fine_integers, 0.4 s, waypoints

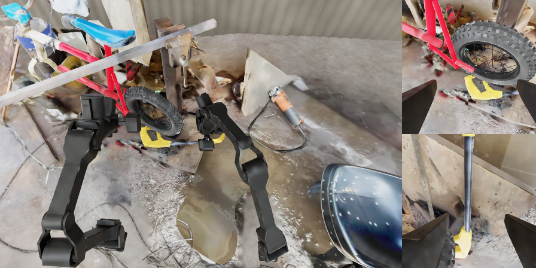R 449 -2 118, 14 27 -95, -97 -16 -19, 60. L 356 276 359, 79 0 -61, 1 -100 1, 86. Camera -115 -19 1003, 54 1 -84, 6 -100 2
44858,-241,11808,-21854,18118,966,6000,35599,27646,35875,28159,213,13818,8600

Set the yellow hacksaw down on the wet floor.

45857,1205,9024,-21745,17942,1463,4952,35598,27647,35881,28158,212,13821,8600
